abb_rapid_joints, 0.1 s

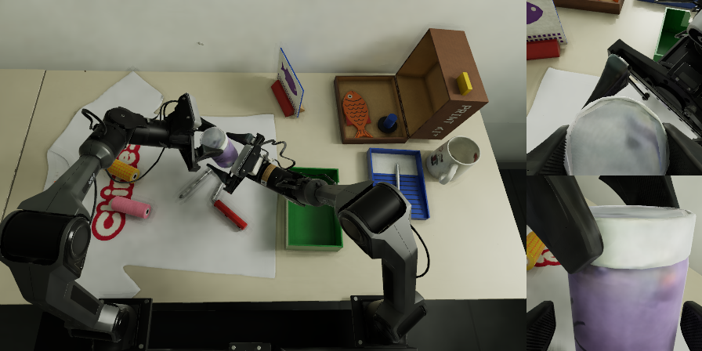R joints 36 120 -59 -27 -53 2, 389 74 116, 54 83 -17, 84 -51 17, 89. L joints -7 104 -73 -62 56 103, 389 89 177, 22 -76 -62, -97 -26 -2, 62. Camera 2 -1 874, 39 -3 -92, -2 -100 3
T_ROB_R: MoveAbsJ [35.9,120.1,-58.9,-26.5,-53.3,2.2], vmax, fine, tool0;
T_ROB_R: g_MoveTo 89.5;
T_ROB_L: MoveAbsJ [-6.9,104.4,-73.0,-61.7,55.9,102.9], vmax, fine, tool0;
T_ROB_L: g_MoveTo 62.2;

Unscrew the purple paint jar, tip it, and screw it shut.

T_ROB_R: MoveAbsJ [32.8,114.8,-49.4,-28.4,-56.9,1.5], vmax, fine, tool0;
T_ROB_R: g_MoveTo 89.9;
T_ROB_L: MoveAbsJ [-6.8,103.8,-72.8,-62.1,55.6,102.9], vmax, fine, tool0;
T_ROB_L: g_MoveTo 47.2;
